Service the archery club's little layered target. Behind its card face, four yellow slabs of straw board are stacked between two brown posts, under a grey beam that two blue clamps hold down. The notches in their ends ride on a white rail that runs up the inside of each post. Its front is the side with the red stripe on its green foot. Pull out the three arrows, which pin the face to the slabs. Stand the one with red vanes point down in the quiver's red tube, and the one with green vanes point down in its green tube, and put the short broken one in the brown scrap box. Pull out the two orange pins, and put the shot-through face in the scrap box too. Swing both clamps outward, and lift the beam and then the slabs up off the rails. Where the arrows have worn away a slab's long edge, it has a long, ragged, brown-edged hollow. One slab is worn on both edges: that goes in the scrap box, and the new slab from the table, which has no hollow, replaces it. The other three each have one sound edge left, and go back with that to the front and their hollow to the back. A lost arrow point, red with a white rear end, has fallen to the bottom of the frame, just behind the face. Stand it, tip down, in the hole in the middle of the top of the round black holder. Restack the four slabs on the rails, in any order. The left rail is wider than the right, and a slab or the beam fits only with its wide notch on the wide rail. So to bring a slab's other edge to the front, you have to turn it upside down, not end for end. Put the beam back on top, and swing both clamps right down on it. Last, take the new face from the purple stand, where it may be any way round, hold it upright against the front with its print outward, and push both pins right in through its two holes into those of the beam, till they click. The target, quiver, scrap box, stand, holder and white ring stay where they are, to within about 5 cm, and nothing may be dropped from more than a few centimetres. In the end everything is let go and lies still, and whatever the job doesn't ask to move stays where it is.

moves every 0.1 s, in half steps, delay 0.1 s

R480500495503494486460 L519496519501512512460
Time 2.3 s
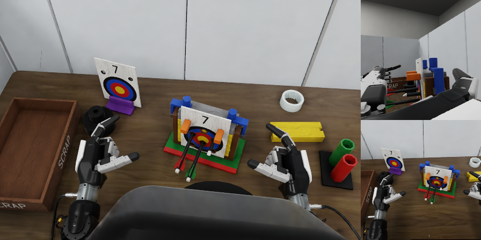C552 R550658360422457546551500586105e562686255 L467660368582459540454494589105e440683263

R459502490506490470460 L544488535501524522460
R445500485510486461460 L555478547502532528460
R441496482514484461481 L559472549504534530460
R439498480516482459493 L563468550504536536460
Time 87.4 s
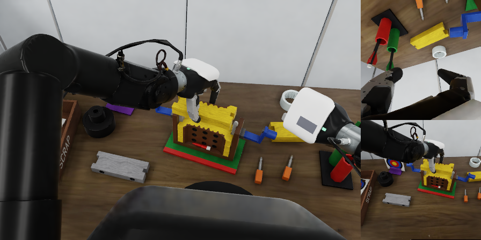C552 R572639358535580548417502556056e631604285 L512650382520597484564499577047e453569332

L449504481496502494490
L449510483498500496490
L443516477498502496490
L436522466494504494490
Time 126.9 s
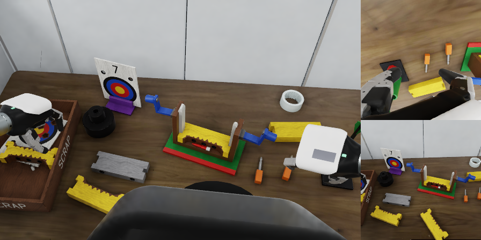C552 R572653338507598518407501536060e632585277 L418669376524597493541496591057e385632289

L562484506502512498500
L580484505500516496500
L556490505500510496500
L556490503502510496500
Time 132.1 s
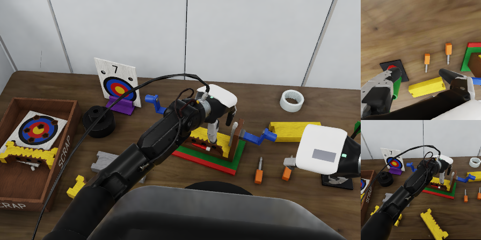C552 R572653338507598518407501536061e632585277 L527675386516598488563499578057e461649325

hold
L500518498500500500507
L500532498500500500507
L498540496498500502506
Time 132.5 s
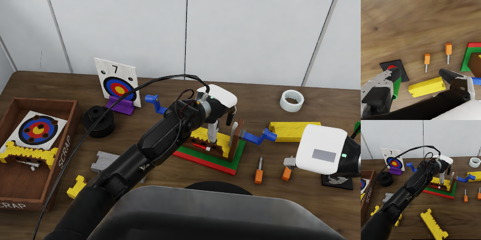C552 R572653338507598518407501536061e632585277 L527675386517598488562499578058e461649324

L498536496
L500524498e515520483
L502518498e517520483
L506518494
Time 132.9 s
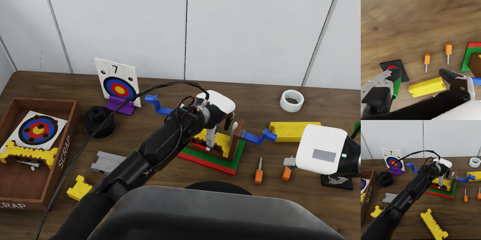C552 R572653338507598518407501536061e632585277 L526682386515598489562500578060e462652322

L502520496
L500518498
L500518500
L500514498
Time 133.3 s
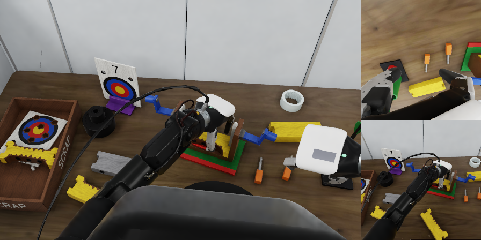C552 R572653338507598518407501536061e632585277 L527685386516598487562500578060e463654320

L500508498
hold
hold
hold
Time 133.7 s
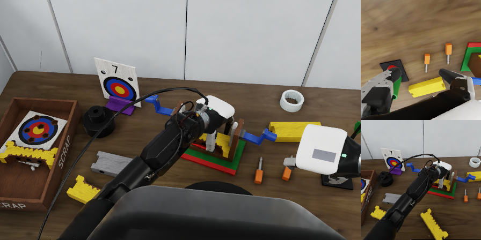C552 R572653338507598518407501536061e632585277 L527686385516598487562500578060e463654320

L500500500500500500461
L500500500500500500461
L500500500500500500482
L500500500500500500484
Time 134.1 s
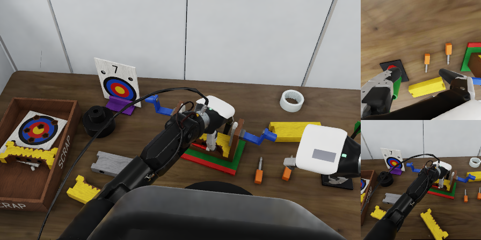C552 R572653338507598518407501536061e632585277 L527686385516598487562500578047e463654320

L500500500500500500484
L500500500500500500484
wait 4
L500474500
L500450500
L500432500
L506422500
L506422502
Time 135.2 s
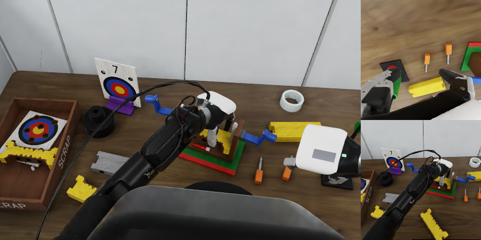C552 R572653338507598518407501536061e632585277 L527681385515598486562502578047e463653321

L504422502
L504420502
L504420502e509468519
L504420502e511466519
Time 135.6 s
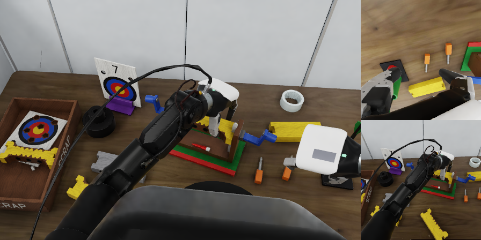C552 R572653338507598518407501536061e632585277 L527667385515598486562502578047e464646326

L504420502
L504426500508502494490
Re496490504 L502430498509504487490
R474490504495500514500e495494514 L496446492517506477490
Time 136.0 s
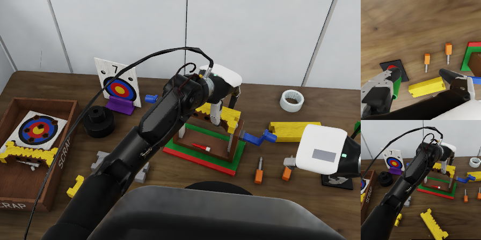C552 R572653338507598518407501536061e632585277 L527656385515598487562501578047e465642328

R448480507494500530500 L489460489522508471490
R434474510492498539500 L481474477524508466490
R434476508490498541500 L472484470524508464490
R432474508489496543500 L463482454526508458490
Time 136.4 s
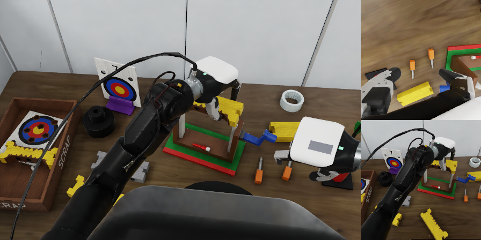C552 R563649339488598514408483537061e630586281 L527647382535594501564475572047e458650324

R426472508487496547500 L456482443527508454490
R418468509483496553500 L443478425529508450490
R412464509481496557500 L435476412529508446490
R410460507480496561500 L428470404523506447490
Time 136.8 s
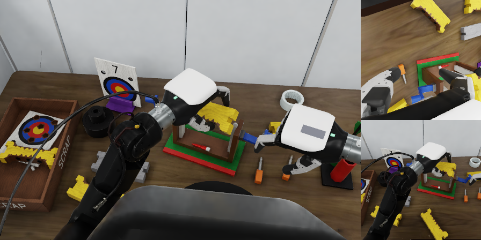C552 R550643341459591506416460538061e629589287 L521642373559579514558446561047e450664311

R410458507480496561500 L428470404519506449490
R414458507480496561500 L430462406517506451490
R418458507480494561500 L434456408515506451490
R428460506479494555500 L445452417509504451490
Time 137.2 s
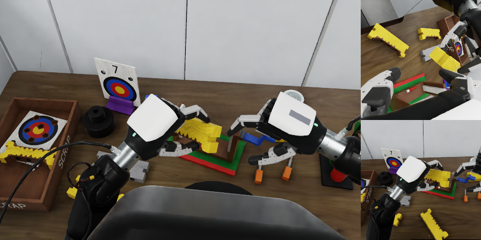C552 R532633344422563493441432544061e624600298 L509633353586547520534418547047e443678287

R434464504481496551500 L455450427507504449490
R444466503485496545500e468578532 L472446442505504454490e504516440
R448468503485494543500e468578526 L485444455505504456490e506510462
R456470505482496541500 L496440466506506460490
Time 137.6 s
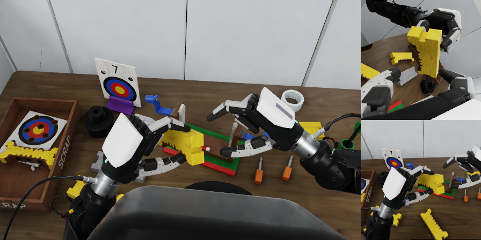C552 R520625345407533485464422551061e617612306 L501623341597516520506409541047e444683273

R456470505482496541500 L504434470506510460490
R472482502489496525500 L505454480504508474490
R488494499497498510500e488526503 L503478488503504490490e498498506
Re500514496 L502492494e484498507
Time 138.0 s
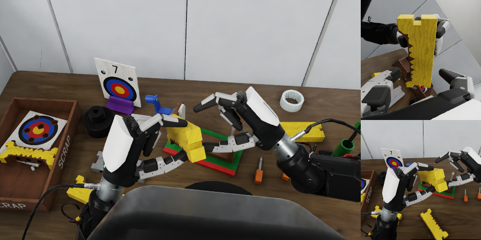C552 R513621345403512481479421557061e611621310 L501614337598496517489409539047e449684271

L500496496
R498504500 L500496496
R498504500 L500494498
L500496498
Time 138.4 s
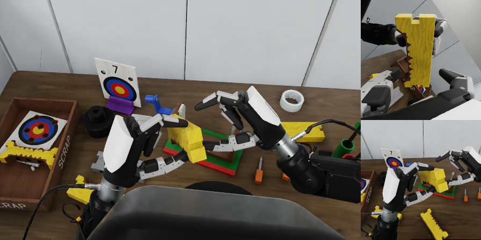C552 R513620346402510481481420557061e612623310 L502614337598495516489409539047e447683271

hold
hold
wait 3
R482504503500498502500
R466506506502496504500
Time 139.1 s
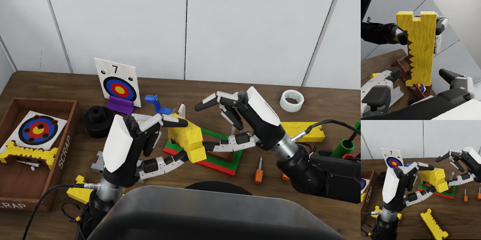C552 R513621346402511481480421557061e612623310 L501613337599494516489408538047e447683272

R468504504
R474502502
R478502499e486528501
R478502501e486532499
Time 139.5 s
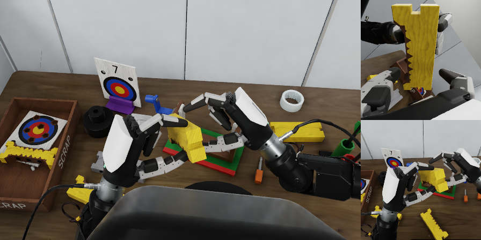C552 R508622347403510480480420557061e607626313 L501613337599494516489408538047e447683272

R486502497
R488500499
R488502499
R484500499
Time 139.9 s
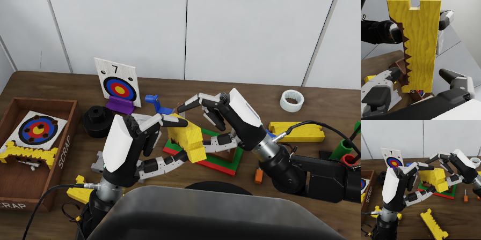C552 R505623347402510480481420557061e605630313 L501613337599494516489408538047e447683272

R484500499
R484500499e490520499
R490500499e494518496
hold
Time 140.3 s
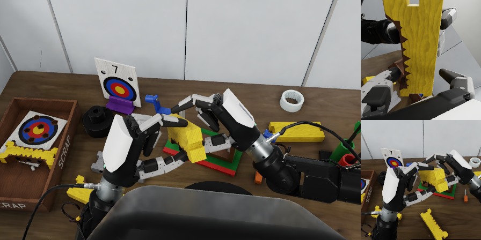C552 R502623346403510480480420557061e603632314 L501613337599494516489408538047e447683272

hold
hold
hold
hold
R500498500500500500460
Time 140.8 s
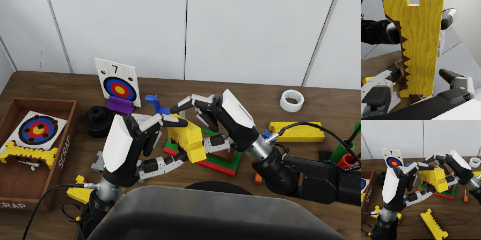C552 R502623346402509480481420557061e603633313 L501613337599494516489408538047e447683272

R500498500500500500460
R500500500500500500483
R500500500500500500488
R500500500500500500488
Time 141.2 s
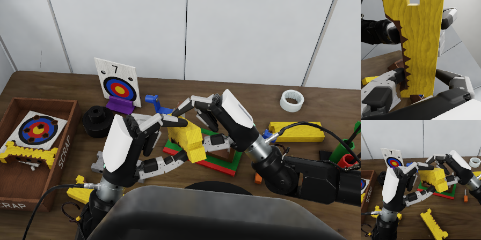C552 R502623346402509480481420557042e603633313 L501613337599494516488408539047e447683272

R500498500500500500488
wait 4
L500500500500500500527
L500500500500500500527
L500500500500500500516
L500500500500500500506
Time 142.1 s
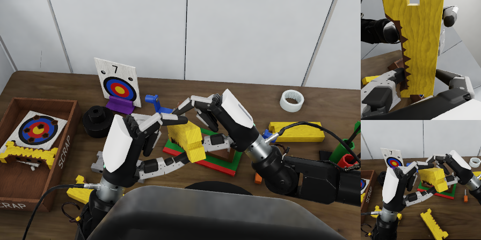C552 R502624347402510480481420557042e603633313 L501613337599494516488408538059e447683272

L502500500
L500502502
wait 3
L467500488
L434498476
R504518494509496487490 L420508499502484502500
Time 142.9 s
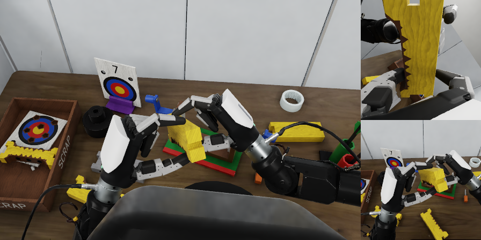C552 R502624347402510480481420557042e603632313 L499612335599493514488409539060e444683271

R505536488521492475490 L423520525502468502500e454496463
R507546486524490466490 L429532552498460500500e472498472
R509546487524492466490 L434540566496460500500
R507548484528488464490e512476499 L431546578494456500500
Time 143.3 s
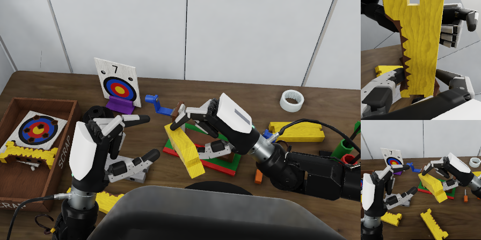C552 R502631344407529478464418545042e605629314 L484615340594493533481408533060e437683265

R503550480530484462490e506474504 L425548583494452500500
R499558480534482458490 L423550581496452498500e498500500
R497560478537480456490 L421554581498454498500e492498506
R497566478539476454490 L422558573498456502500
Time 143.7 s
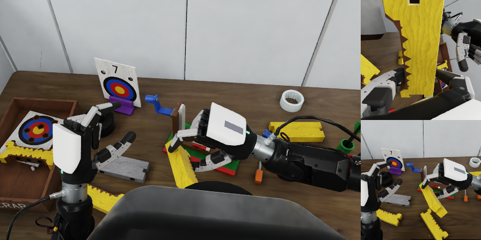C552 R502642340422558478438424521042e605624315 L469624354579493562471408527060e438683265

R495566478539474452490 L424558569498458502500
R495568480539474452490 L423562557498458498500
R493568480539472454490e458438539 L427572549498458496500e510502505
R495564482537472458490e452438539 L456550527498474496500e496500502
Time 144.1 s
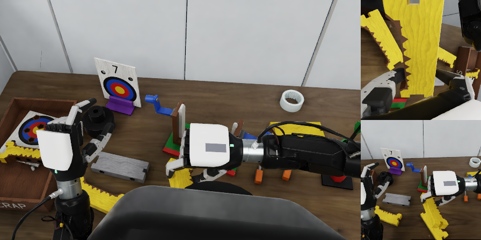C552 R503654337446583486417445494042e603617319 L456633365561495579468407519060e439683266

R495562484536472460490 L487524513496490500500
R495554488532476464490 L504504502
R495550490530478468490
R497546490528480472490e446460527
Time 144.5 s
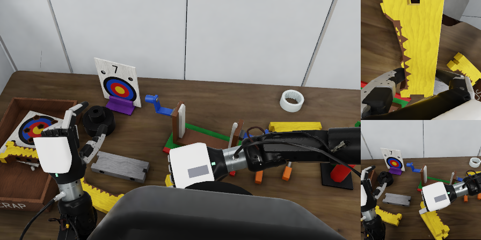C552 R503667335473596501409474468042e594608325 L450640368551495586463408516060e440683266

R497546490526480474490e441458526
R500552492519482479490 Le484496501
R498560494513488485490 Le482496501
R498556496506496494490
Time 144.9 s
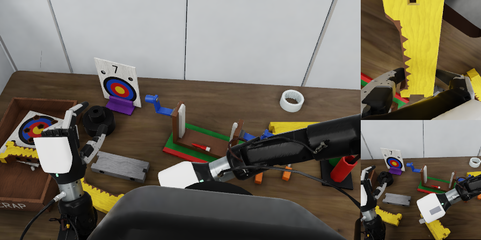C552 R503676333489598515411497454042e585603330 L450640368550495586464408516060e439683266

R500552500
R500532498e486514505
R498514498e488500503
hold
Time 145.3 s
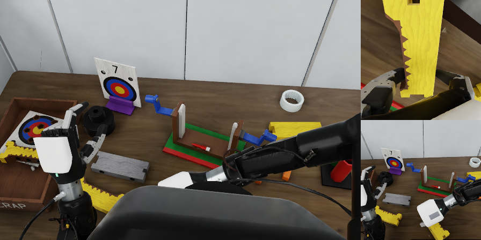C552 R503685333492598518412502452042e581607331 L450640368551495586464408516061e438683266

R496498498
hold
R496498498
hold
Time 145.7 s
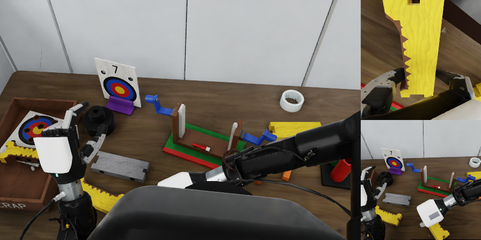C552 R503685333492598518412502452042e581607331 L450640368551495586464408516061e437683266

hold
hold
hold
R500500500500500500531 L527516508491504511462
R500500500500500500531 L555530517481508521462
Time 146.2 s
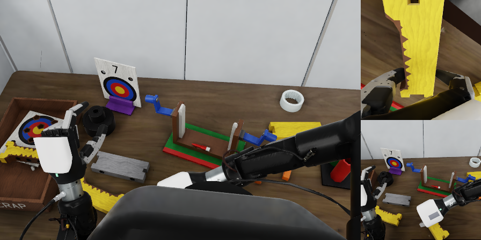C552 R503685333492598518412501452043e581607331 L450640368551496586465408517054e437683267

R500500500500500500518 L575540519476512530484
R500502500500500500506 L579540519476512530505
R502466500e498460502 L583546519474512532500
R502430500e502430498 L589548519472514534500
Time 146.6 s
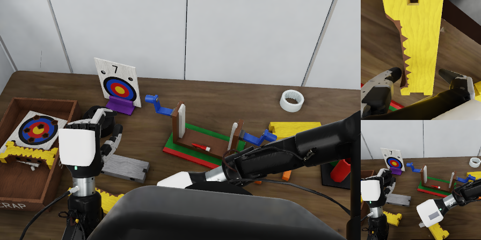C552 R503685333492598517412501453060e581605331 L463648372555520581483407534024e436682268

R535418510500510502500 L595552514470516536500
R571426522500524502500 L597554512470514538500
R602446526500534500500 L599556510470514538500
R610458523500536496500 L603554506470514536500
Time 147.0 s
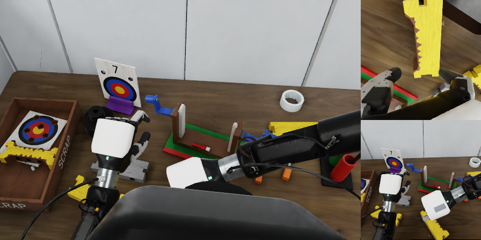C552 R509671334491598517408498461060e589595327 L480659375552550569510416554024e437681273

R613468519498536496500 L602554502470510536500e562502534
R615470517498536496500 L606554496470508534500e582504531
R617472515500538496500 L606554494466508530500
R617472513500538496500 L604556496466506532500
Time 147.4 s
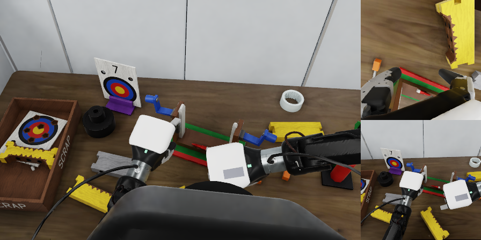C552 R529664338496598517401499484060e606588315 L498671376540576552532436569024e447681280

R617470509500540496500 L588550505466502534500
R617470507502540496500 L577542509468500534500e582474557
R616472503504540496500 L553528519472498530500e574470556
R614472501504540498500e562490396 L539520522474494528500
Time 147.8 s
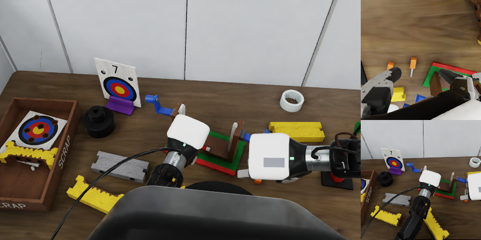C552 R550659339502598518400500509060e620582299 L512682376520593532544463581024e459677290

R612472499502542498500e556496394 L520516527474490528500
R610472495502542498500 L510512527474488526500
R568484494502524498500 L505502520485492515500
R528494492500508498500 L505496510496498506500
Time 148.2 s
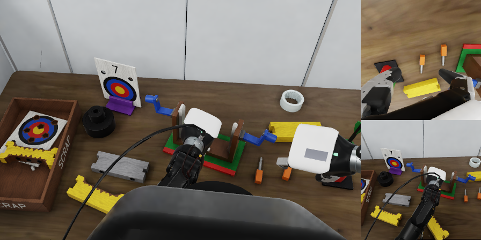C552 R568654340507598518406500533060e629581283 L515686379503599516544484588024e468672300

R504500494 L502498504
R502502494
R502504496
R502504496
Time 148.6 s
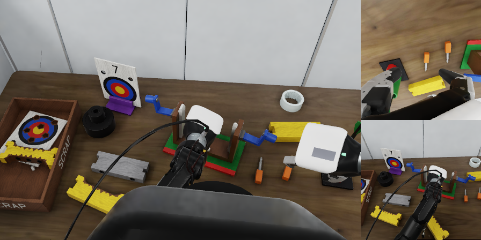C552 R571653339508598519407500537060e630581279 L516685381501599515544486589024e470670302

R502502496
hold
hold
hold
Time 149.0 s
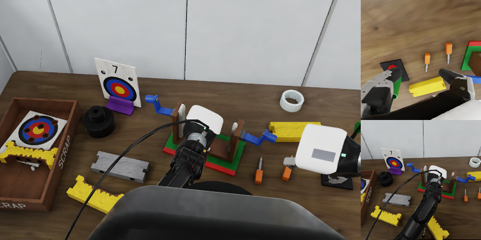C552 R572653339508598518407501536060e630581279 L516685381501599515543487589024e470670302

hold
L498506498
L498512498
L500512500
L500514500
L500512500
L500512498
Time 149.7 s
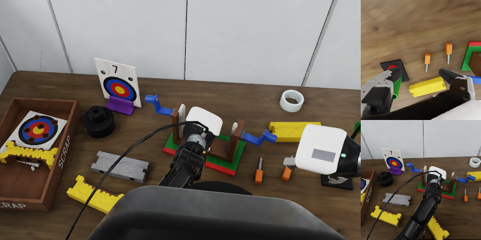C552 R572653339508598518407501536060e630581279 L515687381500599514543487589024e470670301

L500514498
L500512498
L500512498
L502512498
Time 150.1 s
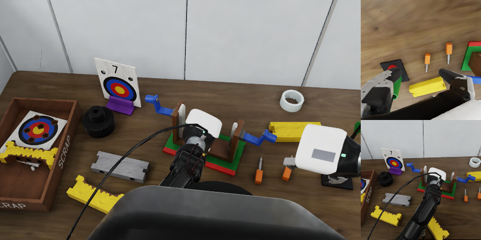C552 R572653339508598518407501536060e630581279 L515689381500599514543487589024e470671300

L502512498
L500514496
L500518496
L500500500500500500500
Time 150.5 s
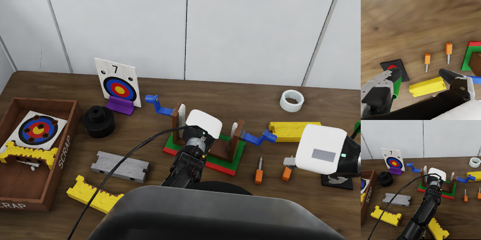C552 R572653339508598518407501536060e630581279 L516690381501599516543485589024e470671300

L500500500
hold
hold
hold
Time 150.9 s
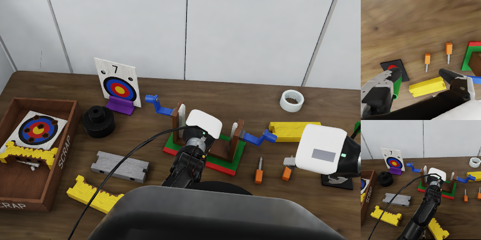C552 R572653339508598518407501536060e630581279 L516690381501599516543485589024e470671300

L498506498500500500475
L498510496500500500475
L498508498
L500504498
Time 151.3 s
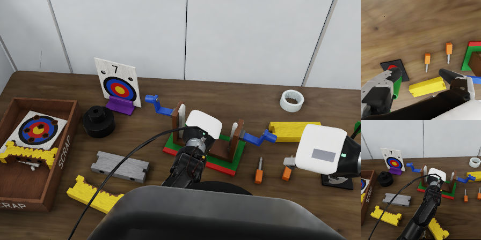C552 R572653339508598518407501536060e630581279 L516690381501599516543485589009e470671299

L500504498
L500504498
L500504498
L500504498
L500504498
L500504498
L500504498
L500504498
hold
L498484498
L498464498
L508442507510506493496
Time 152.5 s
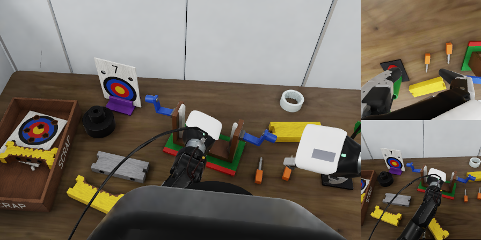C552 R572653339508598518407501536060e630581279 L515690380501599515543486589009e469671299

L519424521521510489496
L520412531531512480496
L518410535535512476496
L503404544536506470496
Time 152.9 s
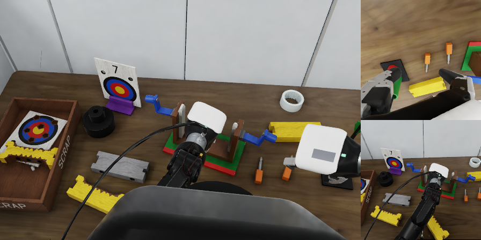C552 R572653339508598518407501536060e630581279 L519681382508597523547476585009e469671301

L489402551536502464496
L463402558535494456496
L442404564533486452496
L413420559529480450496
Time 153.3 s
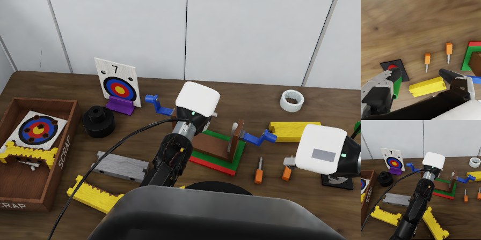C552 R572653339508598518407501536060e630581279 L517661392534581547536442573009e465671301

L397436556525478450496
L381460549521474453496
L372474544517472457496
L370488536513472457496
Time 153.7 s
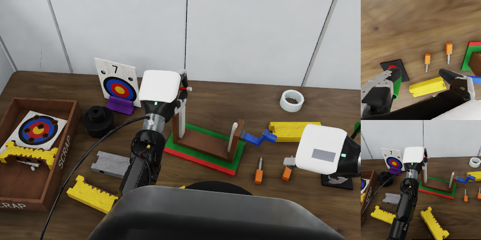C552 R572653339508598518407501536060e630581279 L499651402549558565504424565009e462673299

L370496534511472457496
L372508530509470455496
L371516526509470455496
L375524520507468453496
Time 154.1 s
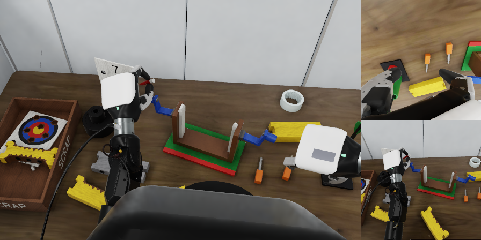C552 R572653339508598518407501536060e630581279 L475653408550538577470424557009e461674297

L377530518505466454496
L388532511505464450496
L398534506505462448496
L426526499505462450496
